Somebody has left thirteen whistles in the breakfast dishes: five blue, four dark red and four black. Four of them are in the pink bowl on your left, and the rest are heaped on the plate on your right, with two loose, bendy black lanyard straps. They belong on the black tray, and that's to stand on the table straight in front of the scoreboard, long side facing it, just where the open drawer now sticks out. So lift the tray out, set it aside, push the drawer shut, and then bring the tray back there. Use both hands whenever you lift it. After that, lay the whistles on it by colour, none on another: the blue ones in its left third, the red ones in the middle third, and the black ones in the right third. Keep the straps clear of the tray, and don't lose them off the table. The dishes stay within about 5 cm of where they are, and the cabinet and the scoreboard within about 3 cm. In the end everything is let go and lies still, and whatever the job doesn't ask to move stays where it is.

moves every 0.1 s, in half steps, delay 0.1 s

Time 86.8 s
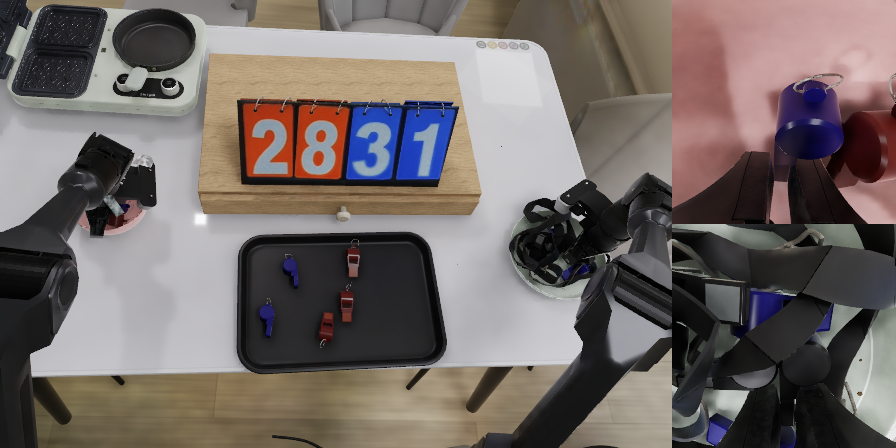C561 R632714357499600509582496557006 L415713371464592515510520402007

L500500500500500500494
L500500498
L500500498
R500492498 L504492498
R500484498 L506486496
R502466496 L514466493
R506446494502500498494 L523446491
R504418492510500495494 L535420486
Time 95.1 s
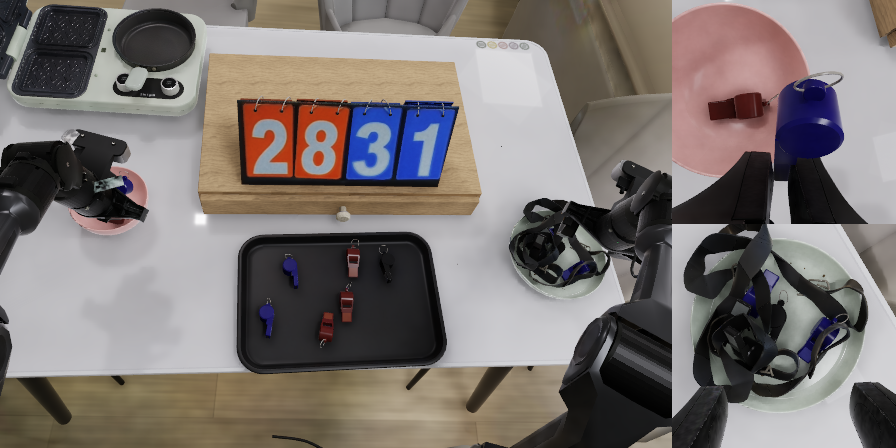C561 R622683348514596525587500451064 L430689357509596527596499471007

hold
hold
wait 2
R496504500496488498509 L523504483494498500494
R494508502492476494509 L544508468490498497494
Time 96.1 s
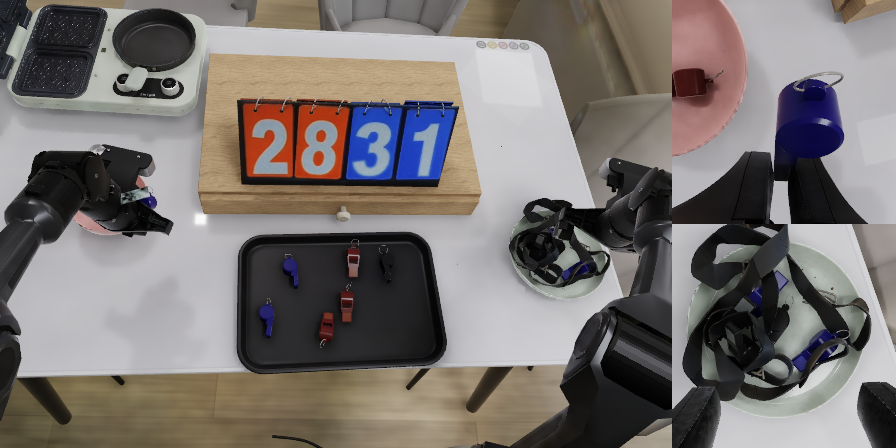C561 R622685349514596523596492473073 L442691349512598518596493472007

R480524495471422480500 L628520389464496492494
R480522495469422480500 L630520385462496492494
R482522493469424478500 L629522383462496492494
R482522493469424478500 L629522381462496492494
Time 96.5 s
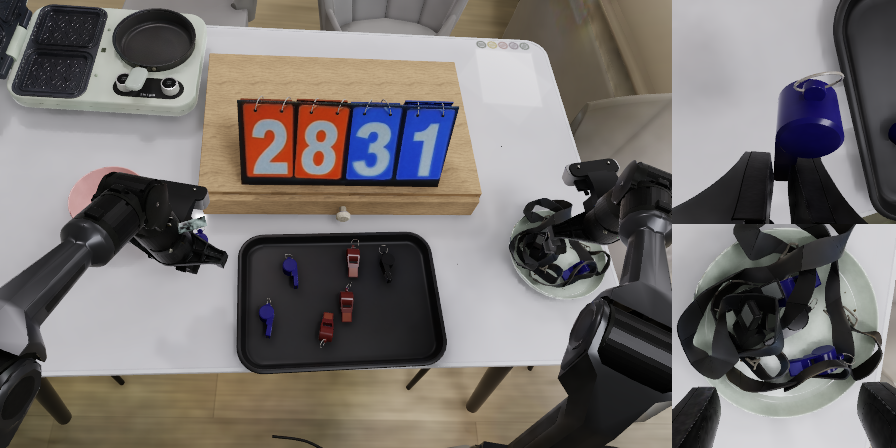C561 R619689351515597517597482517073 L464693334517599503595484475007

R486522491469424478500 L627522379460496492494
R489520489469424480500 L625526377458496494494
R493534490475446485500 L616530384458496496494
R495548490481466489500 L608528394460496496494
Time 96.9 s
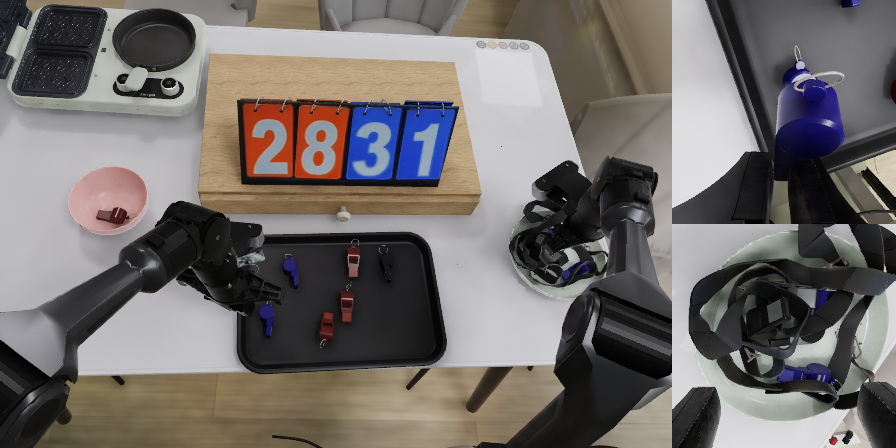C561 R617692352519597512579477557073 L486696318523597488595475480007

R501558488486484493500 L579544418470496496494
R505560488490492497500 L552558437478498499494
R507556488490494497500 L524568461486498501494
R509552486492496498500 L508574470488500503494
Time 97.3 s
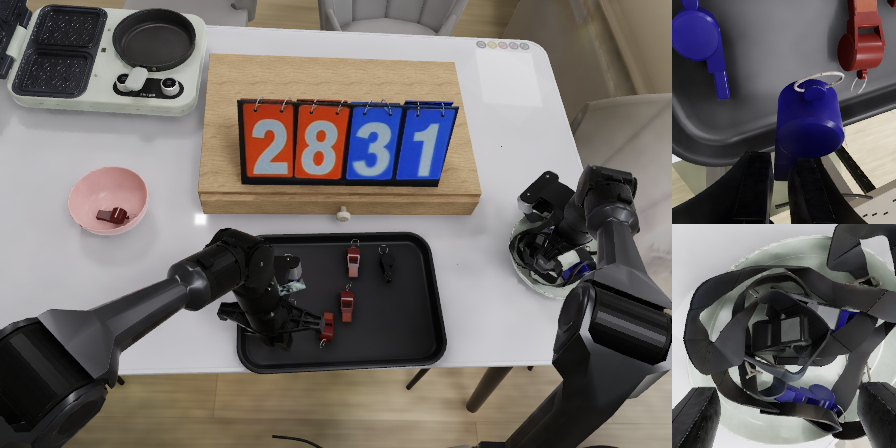C561 R617700353520597511572477566073 L499702308526594477594470484007

R509546484492498498500 L497562474490500503494
R509542484492498498500 L495550474490502503494
R507530482492498498488 L495530474492502504514
R503518480492500498488 L495516474492502504512
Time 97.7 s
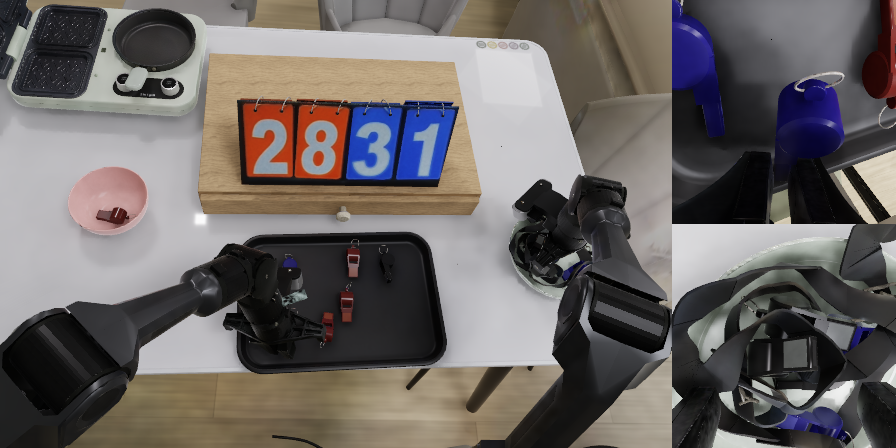C561 R618707354521597511571477566070 L500711308526594477594470486008

R501512478492500500460 L495508474490502503508
R501510480492500500460 L496506472490502503500
R501508478492500500475 L491478473490504503500
R499508478492500500494 L489450477490504503500
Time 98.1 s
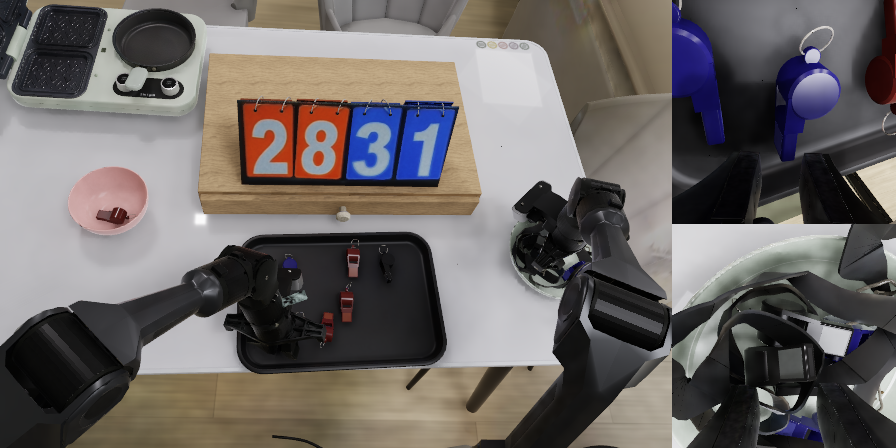C561 R618708354521597512571477566026 L500712308527594477594470486018

R497510478490500499476 L476426491494502504500
R497510478490500499477 L464410508500500504500
R497510480492500500491 L424430538510494509500
R497508482492500500500 L388456562517488513500
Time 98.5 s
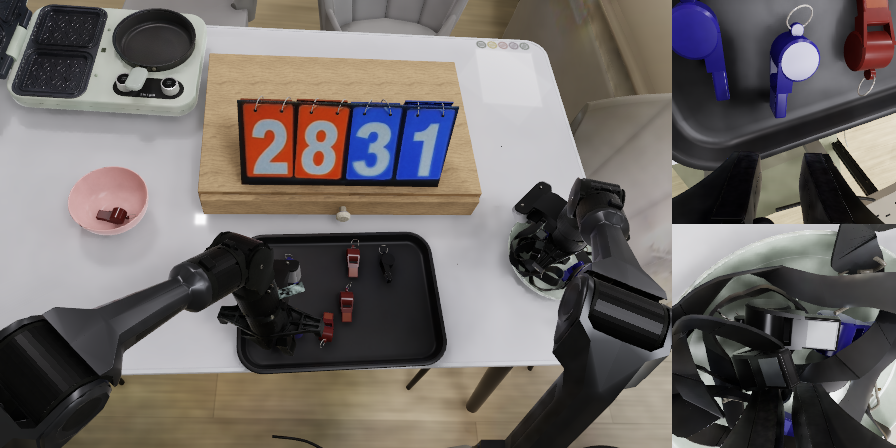C561 R619708354521597511571477567003 L497702308526594477594470485018

R493492482492500500500 L364476579523484515507
R489476483494500502500 L351488580525486517507
R487462485 L349490584527488518506
R486448493 L349490588529488516500
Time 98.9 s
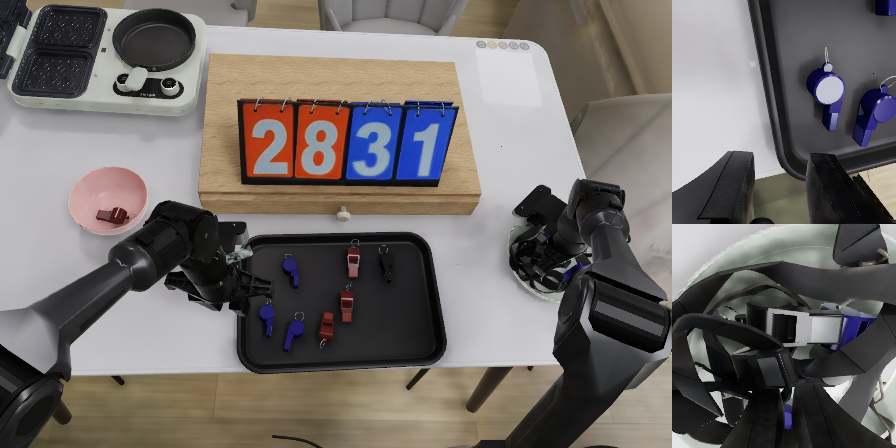C561 R618708351521597508571479567003 L476696322521597492597478490025

R486436503 L349490590531486516505
R485428509506498498498 L349490590531486516500
R487422515510504501497 L351488592531488518505
R487420517514510505498 L351484592531488518500
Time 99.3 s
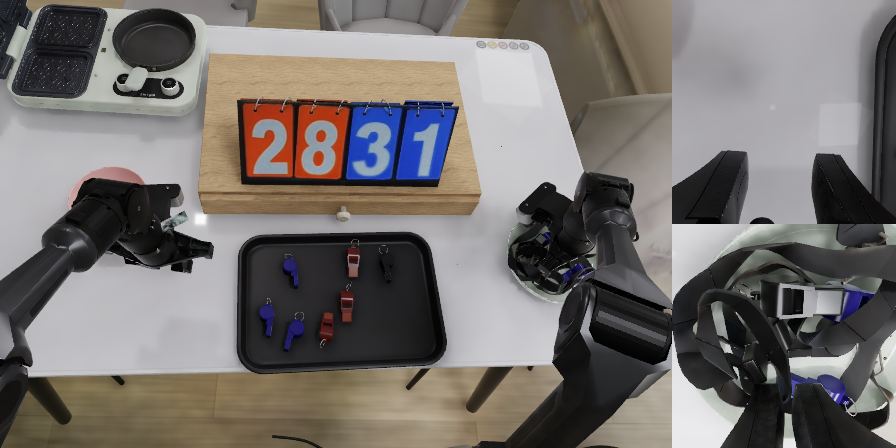C561 R617701348521598505572481567003 L452694338515598510599486496031

R489424519521532515498 L357480594533488518505
R491430520527550521498 L361480597533488516500
R495434518531564528498 L381484584527492514500
R497434518532568530498 L402488571523494513500
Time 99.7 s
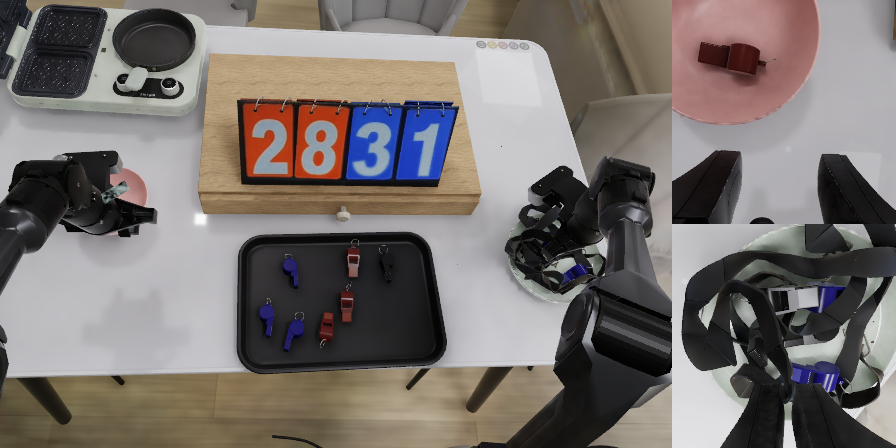C561 R615692349515599508584483552003 L429691352507596527600492503036

R497434520533564528498 L441490545517498511500
R495436522531558524498 L468492528512500509500
R495450522523536515498 L485492517508502506500
R497462520518520509498 L489492513506502504500
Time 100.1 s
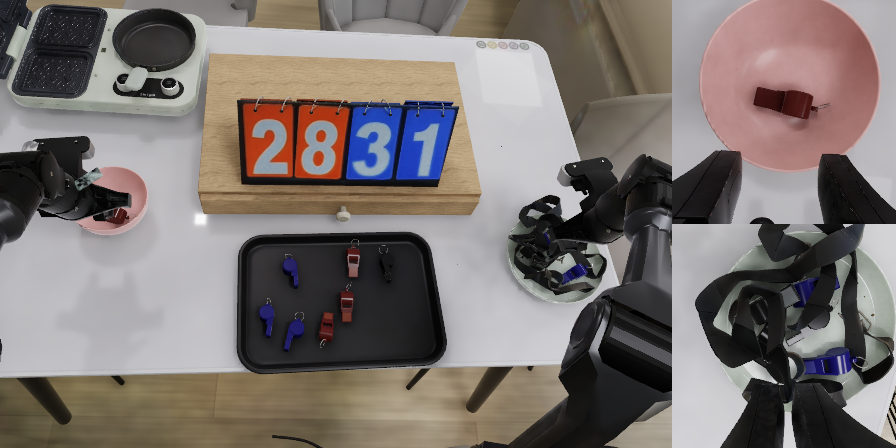C561 R616686349506599515598491519003 L420691357503595532600495506036

R497470520514508503498 L491490514506502504500
R497472520512504501498 L493490514506502504500
R497472520512502501498 L493492512506500504500
R497472520512502501498 L494496508
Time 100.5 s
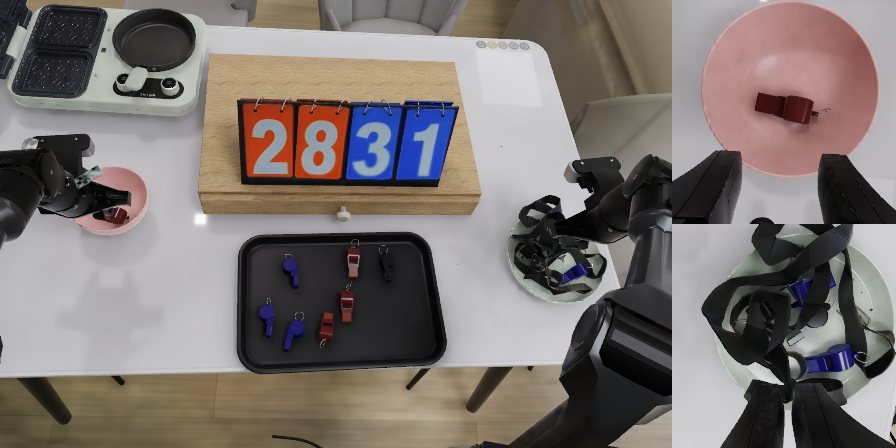C561 R616685349505598517599492514003 L420690358502594534600496505036

R497478516510502501498 L496498504
R499486512508500500498
R500492506
R502496504
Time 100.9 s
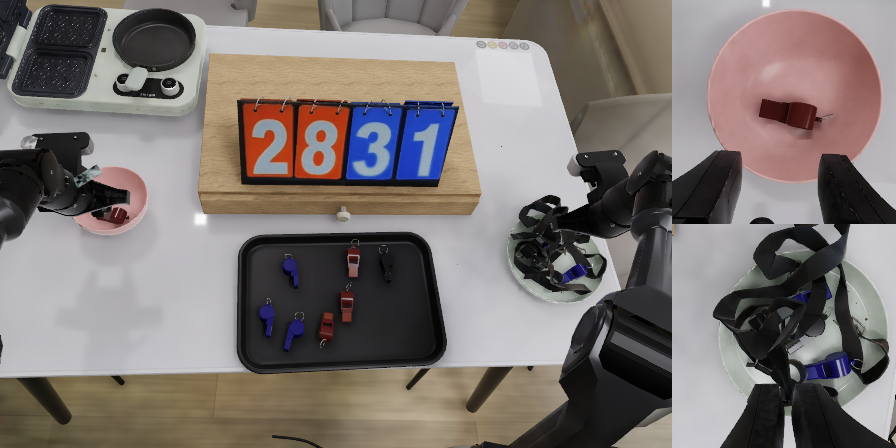C561 R615682351505598520599493513003 L420690359501594535600497504036

R504498504
R504500504
hold
hold
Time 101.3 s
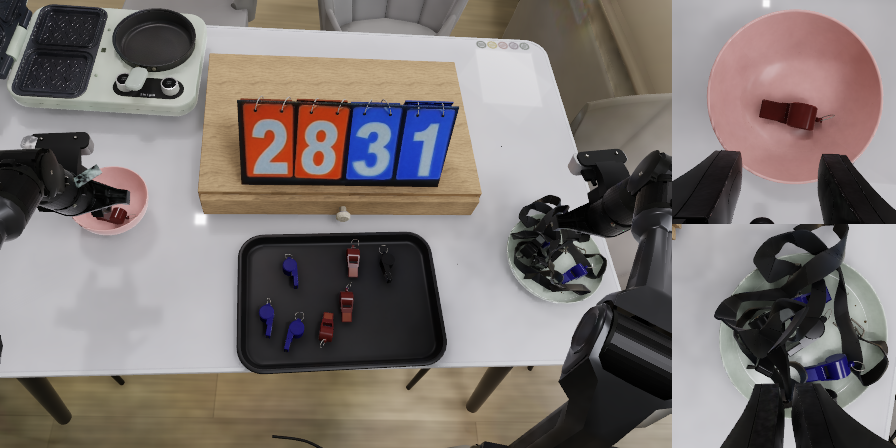C561 R615682351505598521599492512003 L420690359501594535600497504036

hold
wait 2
R500472506508504500498 L502502502500488498506
R501444514518508501498 L506504506498476496506
R501402524530516500498 L509508511498456494500
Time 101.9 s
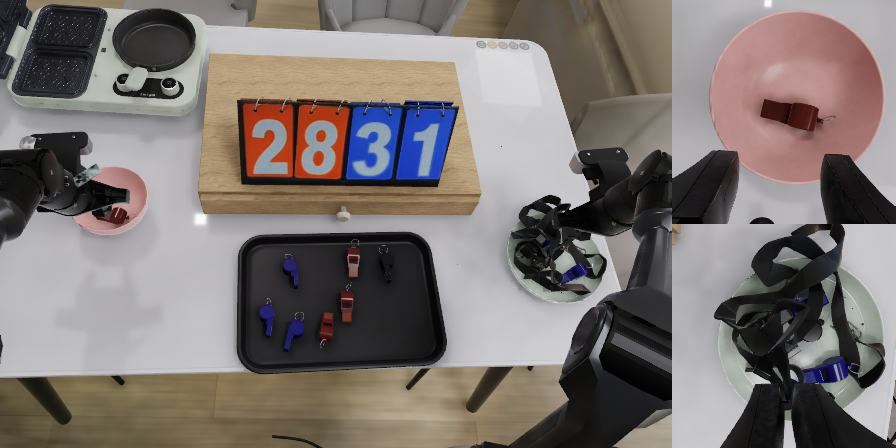C561 R616680352505597524599492512003 L419690359500594535600496509040

R498372530540520500498 L515510515498444494500
R496356532546524503498 L519512515496434492500
R496352532548524505498 L519514513494428492500
R498352534548526505498 L517514511494424492500
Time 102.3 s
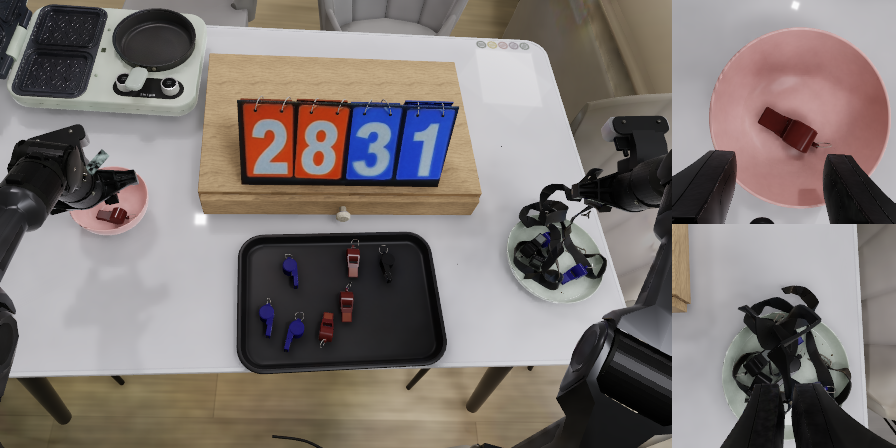C561 R616660357510589544599489500003 L420692362492594534591493540042

R498352538548526505498 L518514509492424492500
R500350540550526503498 L514514505492424494500
R500348542552526503498 L512512503492424494500
R499354564558524501498 L508516498490432495500
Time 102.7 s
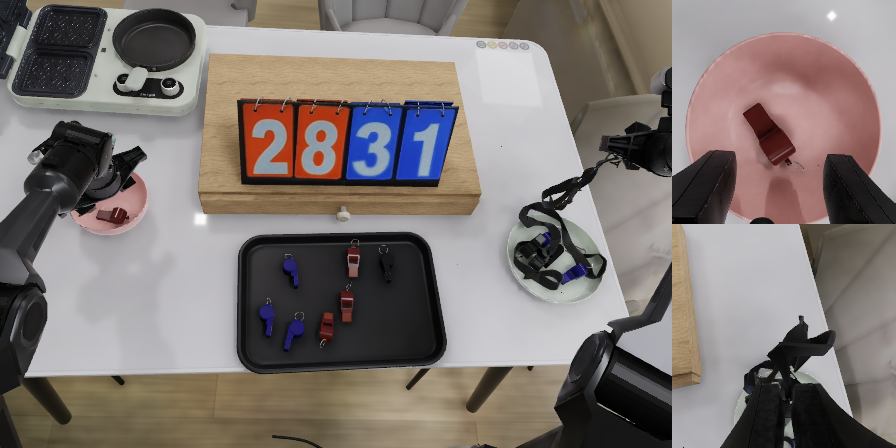C561 R617636363517576562598492483003 L422695366484595527565490576042

R499358584562524499498 L506518498488440497500
R505390622562518495498 L498536494484462501500
R510422651559510491498 L493552490478482505500
R511466667557504487498 L491536485482496507500
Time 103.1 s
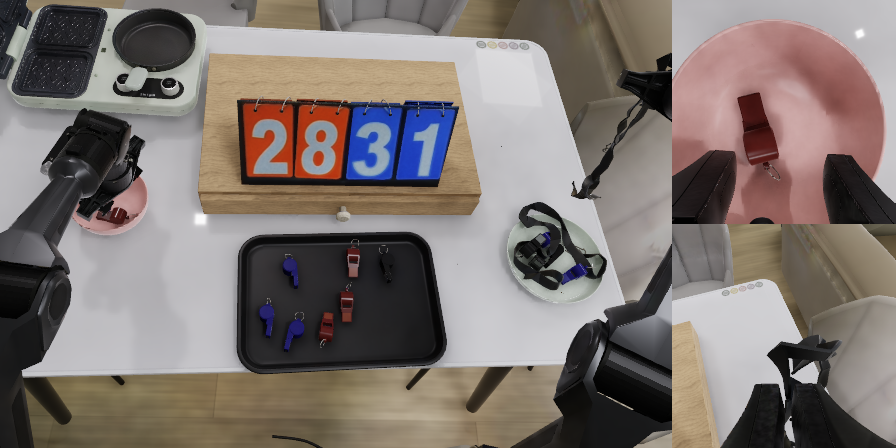C561 R617617376525556579596499471003 L423700368480596518538491592042

R509490669559502485498 L493514484486500507500
R507538631534502492498 L493494482490500505500
R503574592508502498498 L493486484494500506500
R499606548488502503498 L493488482494502506500
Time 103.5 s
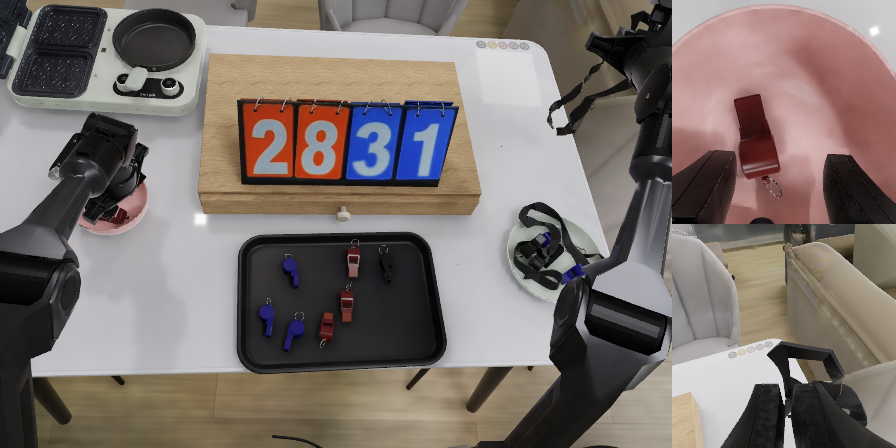C561 R618626401527541587596501470003 L423705368480597514537495593042

R501616522482502505498 L495488482494502506500
R500620508480502505498 L495488484494502506500
R498620508482502505498 L497490488496502504500
R497624510482502503498 L498494492
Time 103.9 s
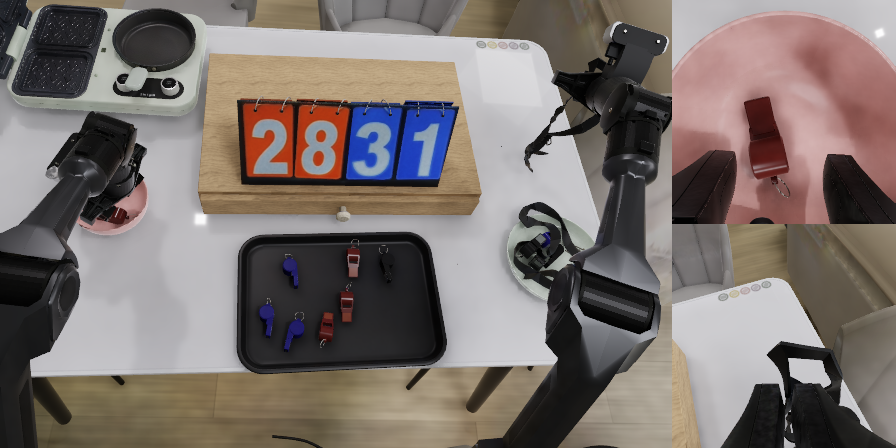C561 R618653403524559577595501469002 L422704367478597512537497593042

R497626510480500503498 L500498494
R497614512480500505498 L500502496
R497602510478500505498
R498590508478500505498
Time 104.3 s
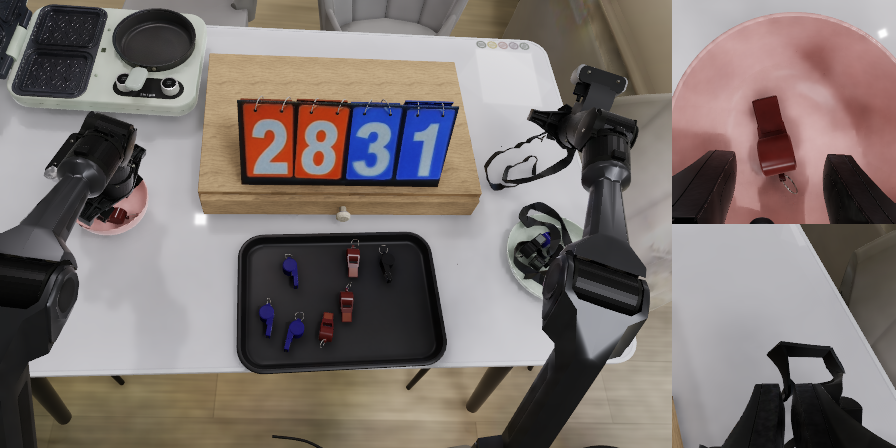C561 R618680403520574564595501468002 L422704366478597511538498593042

R495576510480500505498
R497556512486500501498
R497546510490500499498
R497536510492498500498
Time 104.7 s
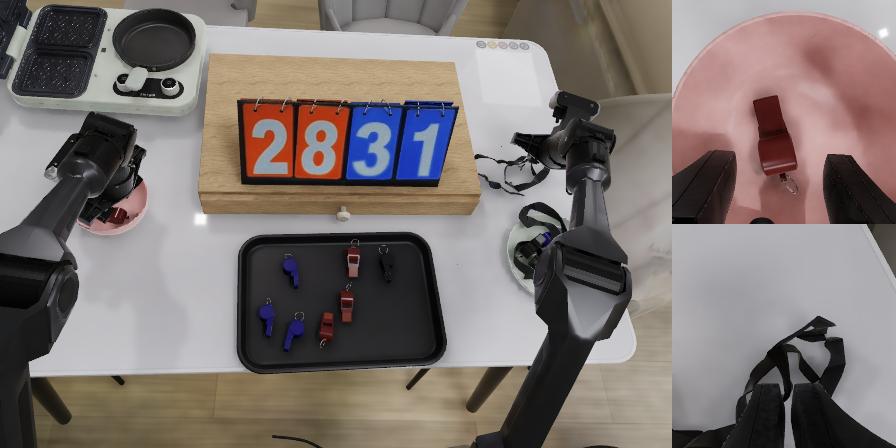C561 R617699402516585551595501468002 L422704366478597511538498593042

R497534510492498500498
R497508510496498498532
R497484510502500496532
R497468510506500496521
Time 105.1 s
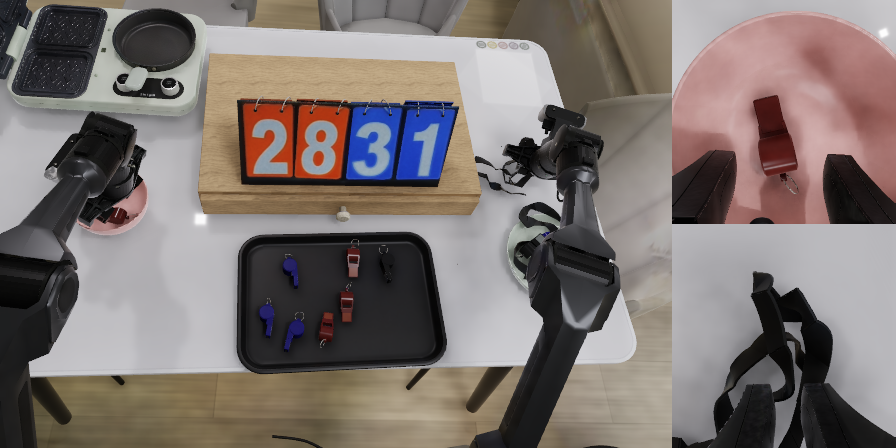C561 R617709401514589544595501468021 L422704366478597511538498593042

R499460512508500494500
R499460512508498494500
R497460510508498494500
R498434492506498494500
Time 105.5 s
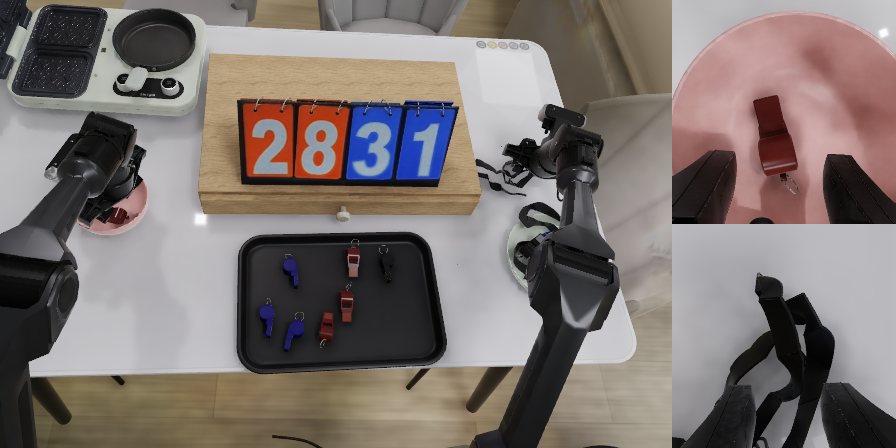C561 R617709402514589544595501468033 L422704366478597511538498593042

R501408476506500496500
R501390452502502498500
R500386434
R494418396490510497511
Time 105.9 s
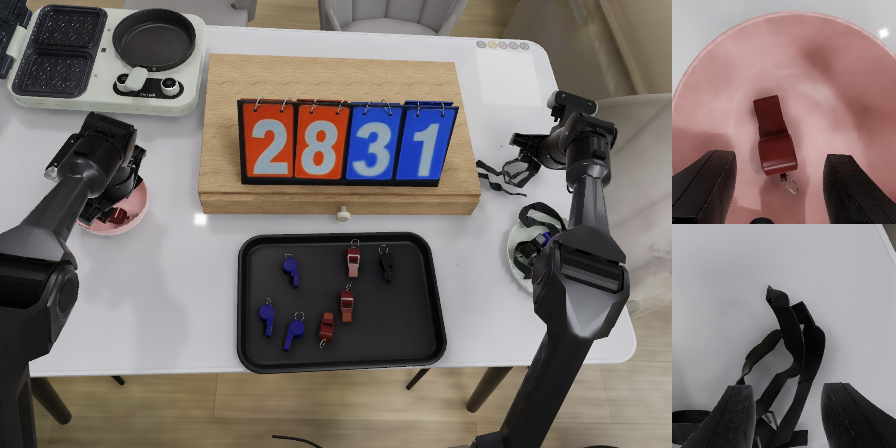C561 R616695398515587547595501468033 L422704366478597511538498593042

R487448363482516499511
R477480333472522498518
R472496314468526498514
R471502330468526498514
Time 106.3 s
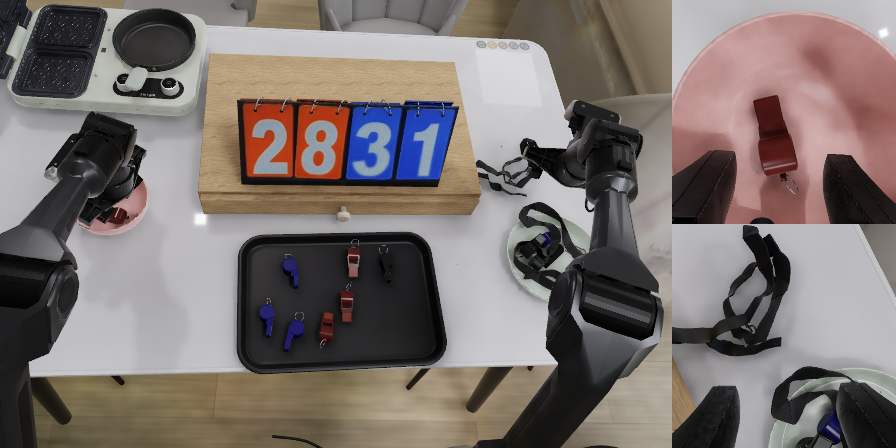C561 R613684376519591537592497461053 L422704366478597511538498593042

R474504352472522498509
R485510409480514499500
R497518452486506499500
R503524480488502499500
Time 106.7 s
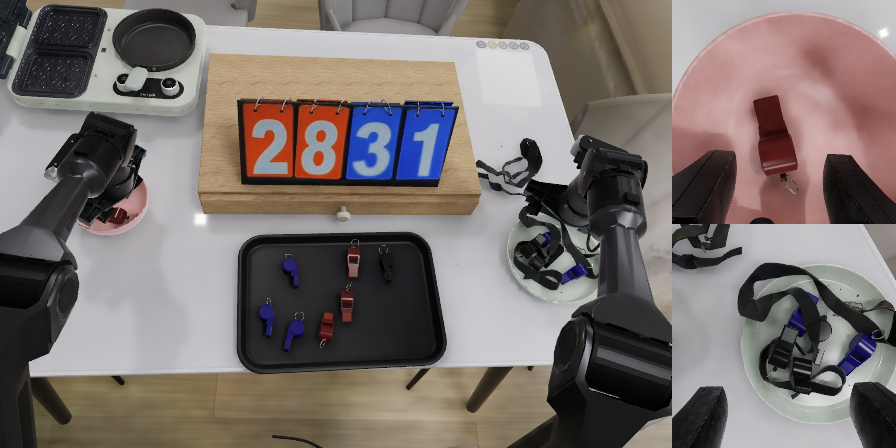C561 R609680355523594526587492451065 L422704366478597511538498593042

R503528486488500499500
R503528486488500499500
R503528486488500499500
R503524490490500499500
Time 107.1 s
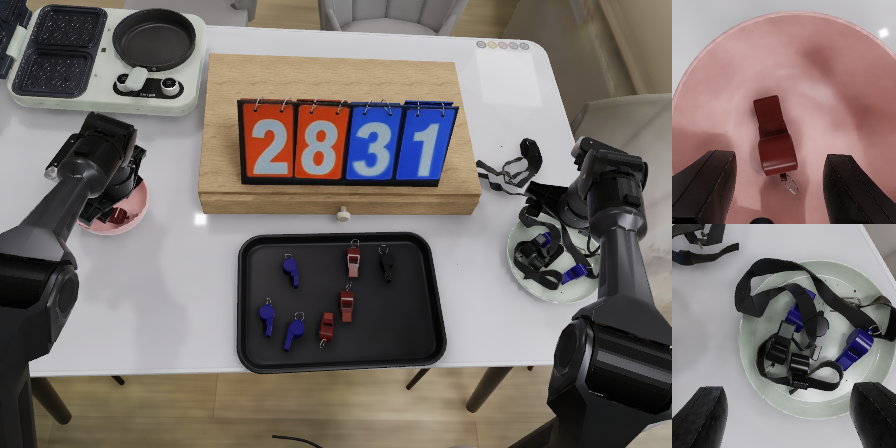C561 R609680354523594525587492451065 L422704366478597511538498593042

R502520494492500500500
R500514496
R500508498
hold
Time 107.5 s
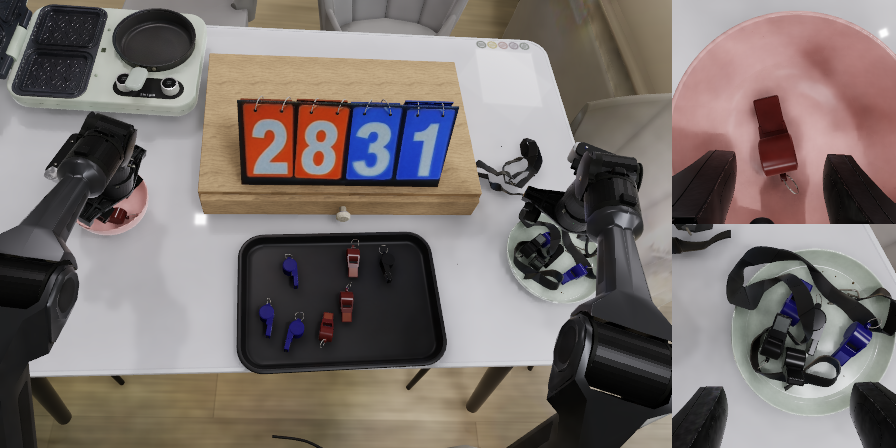C561 R609682353523595521587490451065 L422704366478597511538498593042

hold
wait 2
R523500485504500504500
R546500472505500510500
R564498465509498515500
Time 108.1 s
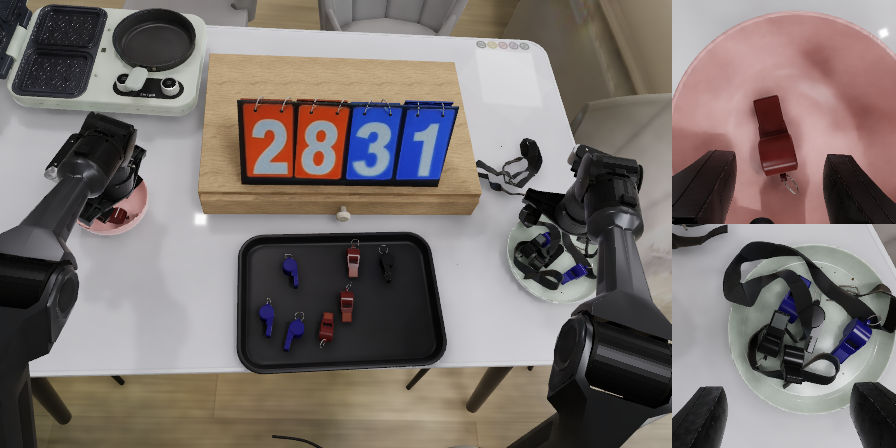C561 R611684352522595520587490451065 L422704366478597511538498593042

R570490466513496515500
R545488482514496509500
R518488497510496505500
R502488506508498502500
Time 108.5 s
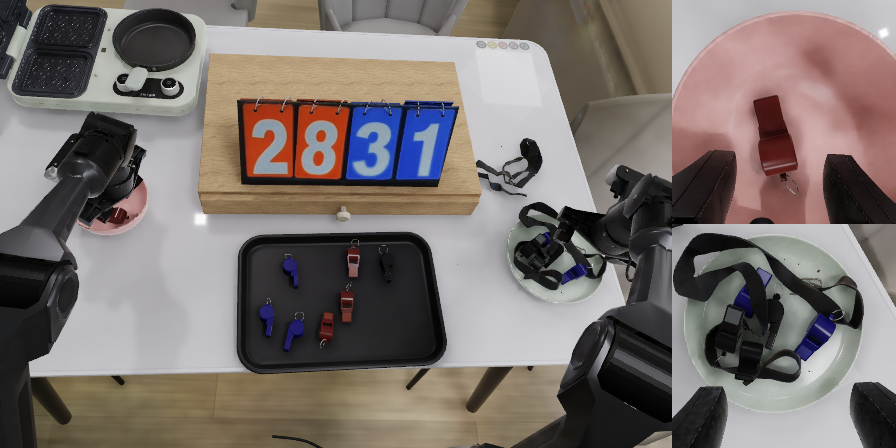C561 R621684345515596522587498451065 L422704366478597511538498593042

R496486508508498500500
R495488510508498500500
R495488510508500500500
R498490508506500500500
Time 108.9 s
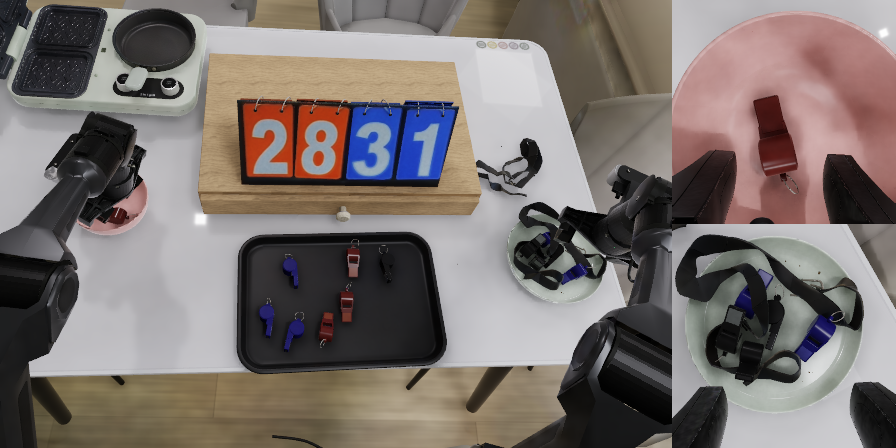C561 R621684346515596524587498452065 L422704366478597511538498593042

R500494504
R500496502
hold
hold
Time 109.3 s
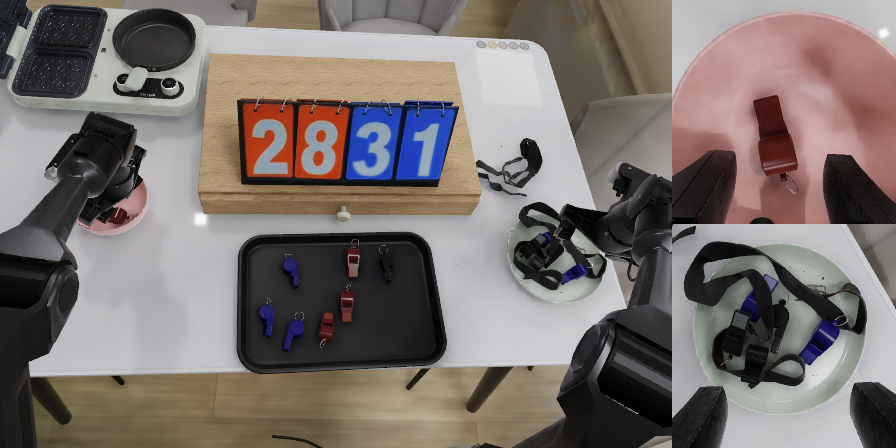C561 R620683346515596526588500452065 L422704366478597511538498593042

hold
hold
R510510501498514504467
R520522501496526508467
R534536502493548514482
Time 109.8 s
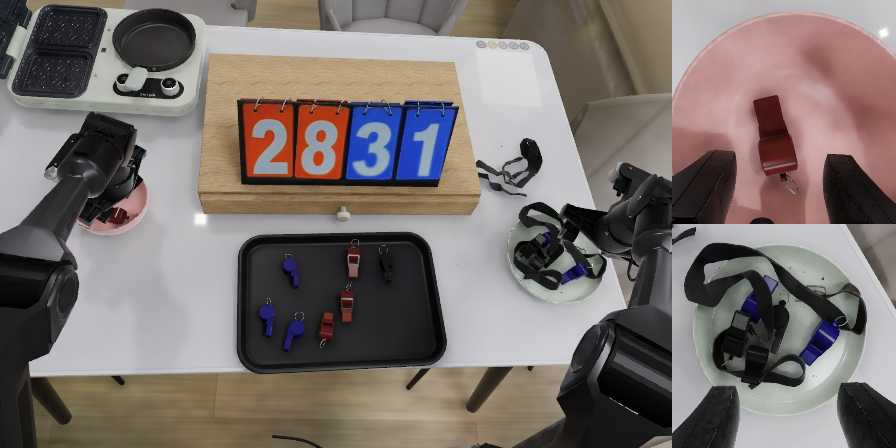C561 R621683347514596525586500450042 L422704366478597511538498593042

R546546501489562517500
R550552499485570519500
R550554497483572521500
R540556494483560519500
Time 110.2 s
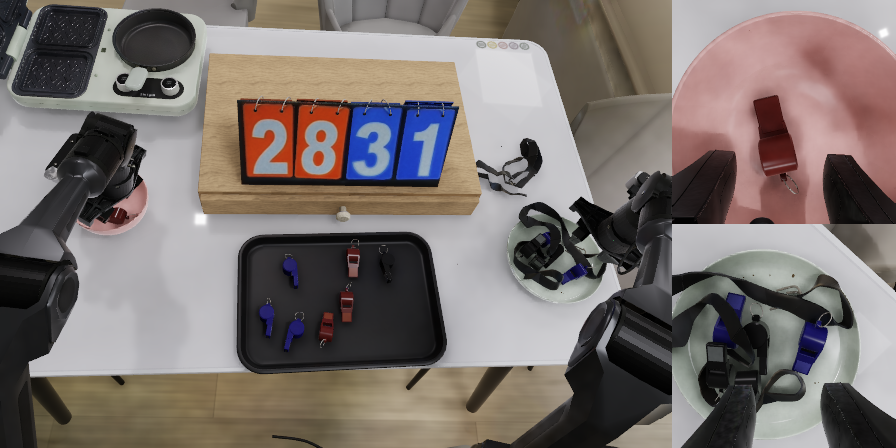C561 R627691348512598516565505424033 L422704366478597511538498593042

R533556490481546515500
R521560487479526513500
R511564487479512511500
R505542486484506507500
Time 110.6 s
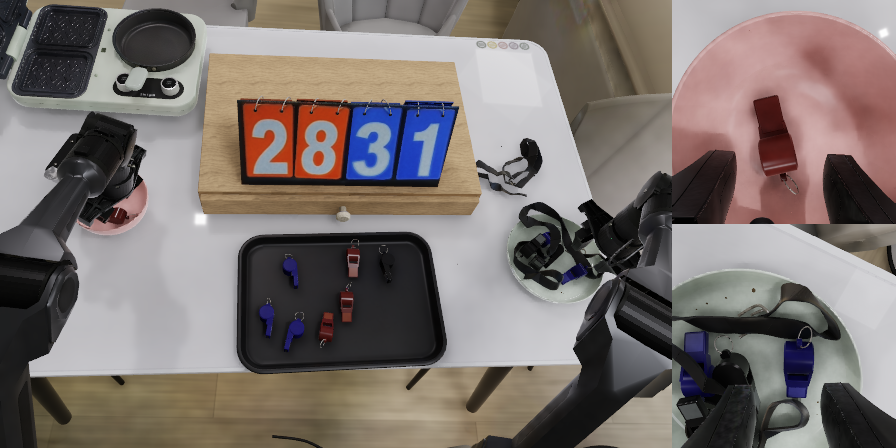C561 R631702348506600506545503411033 L422704366478597511538498593042

R503518486490504503500
R503498488492502502500
R505492490
R503492488494502500500
